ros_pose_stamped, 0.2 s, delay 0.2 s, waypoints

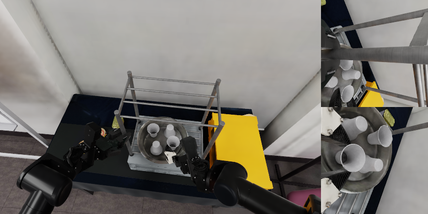R 533 -18 187, 65 34 -68, 46 -89 0, 54. L 493 192 349, 74 -47 -47, -53 -85 0, 18. Camera 152 3 1051, 57 7 -82, 12 -99 0
right_pose: {position: {x: 0.5328, y: -0.0181, z: 0.1872}, orientation: {x: -0.889, y: -0.219, z: -0.391, w: 0.096}}
right_gripper: {position: 0.0535}
left_pose: {position: {x: 0.4930, y: 0.1920, z: 0.3489}, orientation: {x: 0.824, y: -0.238, z: 0.493, w: 0.143}}
left_gripper: {position: 0.0180}

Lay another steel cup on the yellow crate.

right_pose: {position: {x: 0.5279, y: -0.0161, z: 0.1974}, orientation: {x: -0.888, y: -0.220, z: -0.391, w: 0.098}}
right_gripper: {position: 0.0125}
left_pose: {position: {x: 0.4922, y: 0.1918, z: 0.3488}, orientation: {x: 0.824, y: -0.236, z: 0.495, w: 0.143}}
left_gripper: {position: 0.0000}
